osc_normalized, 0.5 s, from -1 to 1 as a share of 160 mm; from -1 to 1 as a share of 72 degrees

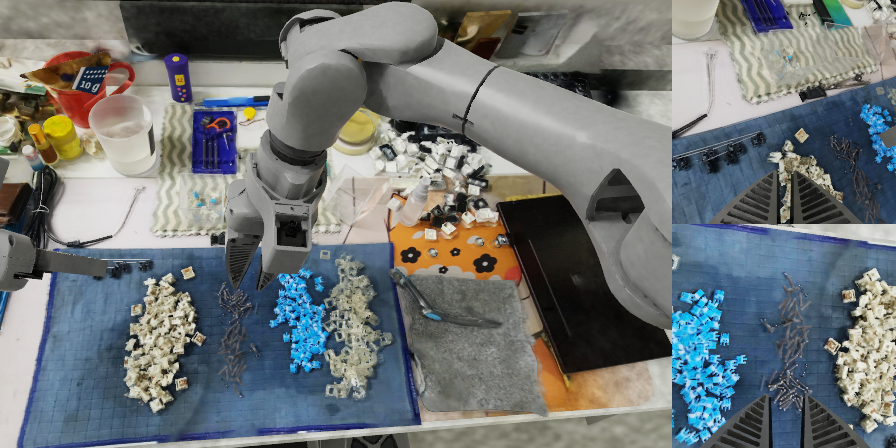R 484 25 87, -15 21 -97, 2 98 21, 23. L 497 212 122, 23 -52 -82, -40 -82 40, 9. Camera 179 27 764, 48 -16 -86, -12 -99 12

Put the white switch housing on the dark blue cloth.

[0.129, 0.343, -0.143, 0.022, -0.239, 0.589, 0.63, 0.175, -0.036, -0.113, 0.088, -0.198, -0.404, 0.82]
